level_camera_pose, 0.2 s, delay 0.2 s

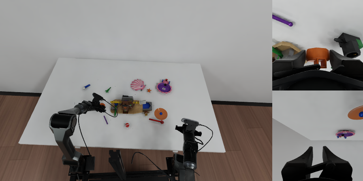R 342 878 359, 27 58 77, -95 6 29, 19. L -235 1002 548, 26 84 48, -87 -2 50, 48. Camera 1053, 2 82 57, 100 -3 0
R586719340527558577405506529019 L441750387526584548413498550048

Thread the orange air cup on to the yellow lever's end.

R586719340527558577405506529018 L447749395569567529461500592044
